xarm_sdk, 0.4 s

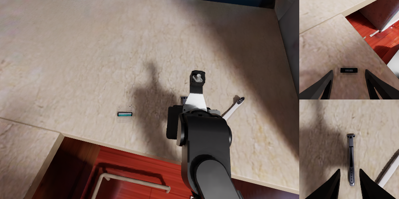R 591 -73 47, 61 3 -79, 2 -100 -2, 33. L 390 361 50, 47 -48 -74, -69 -73 3, 55. Camera 362 -8 456, 56 6 -83, 10 -100 -1
right.set_servo_cartesian([591.5, -73.2, 47.0, -178.6, -38.0, 0.1])
right.set_gripper_position(279)
left.set_servo_cartesian([389.6, 361.2, 50.0, 177.9, -42.2, -42.1])
left.set_gripper_position(469)

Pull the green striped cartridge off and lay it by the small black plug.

right.set_servo_cartesian([591.0, -82.9, 90.0, -179.6, -40.9, 0.4])
right.set_gripper_position(288)
left.set_servo_cartesian([384.5, 366.3, 81.8, 179.4, -42.2, -43.8])
left.set_gripper_position(474)
